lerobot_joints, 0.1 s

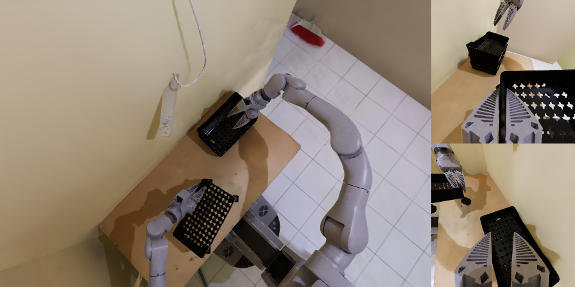R joints 47 -60 -146 -63 65 1 65, 597 -359 272, 23 52 -82, 92 -40 1, 58. L joints 22 53 57 -103 -45 42 -50, 486 -12 195, 2 -76 -65, -96 -20 21, 17. Camera 400 -34 1366, 16 -16 -97, -72 -69 -1
{"right_j1.pos": 47.2, "right_j2.pos": -60.3, "right_j3.pos": -145.6, "right_j4.pos": -62.7, "right_j5.pos": 65.0, "right_j6.pos": 0.8, "right_j7.pos": 64.7, "right_grip.pos": 48, "left_j1.pos": 22.2, "left_j2.pos": 52.5, "left_j3.pos": 56.6, "left_j4.pos": -102.8, "left_j5.pos": -44.7, "left_j6.pos": 41.6, "left_j7.pos": -49.6, "left_grip.pos": 14}

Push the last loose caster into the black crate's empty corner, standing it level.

{"right_j1.pos": 46.6, "right_j2.pos": -60.2, "right_j3.pos": -145.5, "right_j4.pos": -62.1, "right_j5.pos": 65.4, "right_j6.pos": 0.6, "right_j7.pos": 64.9, "right_grip.pos": 48, "left_j1.pos": 18.9, "left_j2.pos": 53.6, "left_j3.pos": 62.1, "left_j4.pos": -108.8, "left_j5.pos": -33.8, "left_j6.pos": 37.6, "left_j7.pos": -53.3, "left_grip.pos": 0}
